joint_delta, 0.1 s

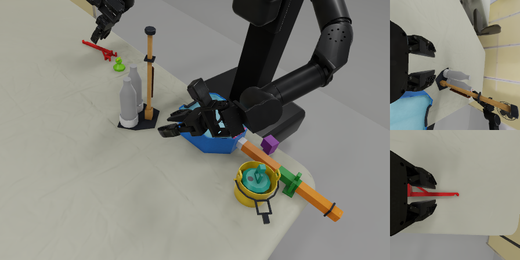R joints -4 -47 6 -80 -105 15 -68, 399 -584 61, 16 -44 -88, -94 -35 1, 36. L joints -62 51 -81 -68 50 1 -47, 562 186 191, 29 -77 -57, -94 -35 0, 42. Camera 989 687 865, -52 -46 -72, -75 65 13

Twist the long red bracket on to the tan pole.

R491502506523504507525501 L500500500500500500500501
